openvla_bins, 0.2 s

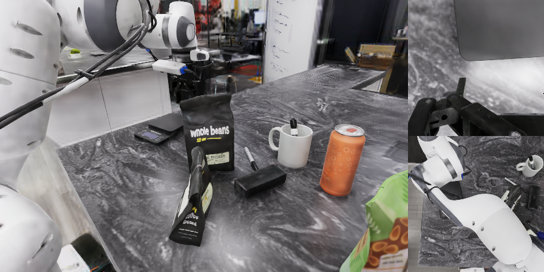R -66 -118 939, 2 89 46, -75 -29 59, 88. Camera 394, -4 -89 -46

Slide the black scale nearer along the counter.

127 129 132 128 126 127 254
